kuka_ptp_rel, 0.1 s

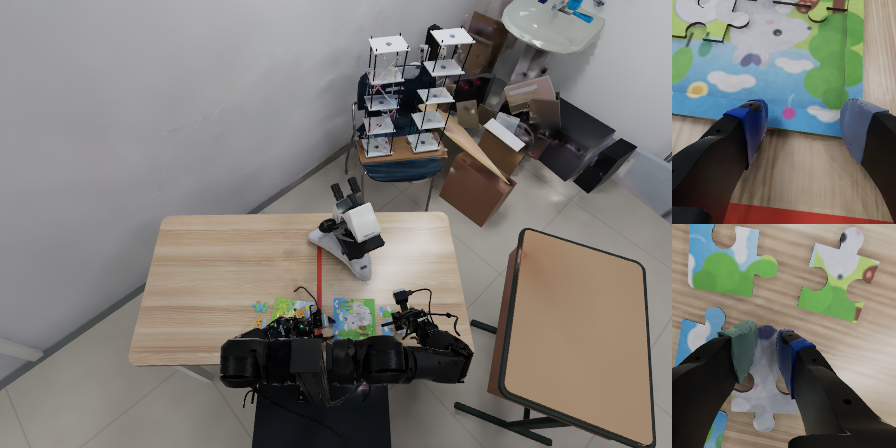R joints 7 65 -51 83 64 -4 -19, 223 -280 37, 33 9 -94, 26 -97 0, 12. L joints -22 -18 69 50 -1 -24 -27, 191 -52 16, 10 -87 -47, -99 -12 0, 40. Camera -155 -47 1329, 51 -1 -86, 0 -100 1

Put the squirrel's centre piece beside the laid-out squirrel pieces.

R: PTP_REL {A1 -0.35, A2 -0.31, A3 0.58, A4 -1.29, A5 1.43, A6 -1.04, A7 0.13}
R: GRIP(5.2)
L: PTP_REL {A1 0.02, A2 -0.06, A3 -0.02, A4 0.11, A5 -0.03, A6 -0.03, A7 0.08}
L: GRIP(39.9)
